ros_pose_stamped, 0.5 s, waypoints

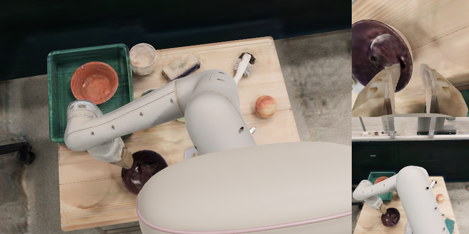R 465 190 72, -15 -23 -96, 50 82 -28, 39. Camera 54 110 1362, 38 -8 -92, -20 -98 0
pose: {position: {x: 0.4654, y: 0.1899, z: 0.0720}, orientation: {x: -0.270, y: -0.953, z: 0.134, w: 0.038}}
gripper: {position: 0.0387}

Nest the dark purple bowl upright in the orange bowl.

pose: {position: {x: 0.4621, y: 0.1846, z: 0.0528}, orientation: {x: -0.270, y: -0.953, z: 0.135, w: 0.037}}
gripper: {position: 0.0402}
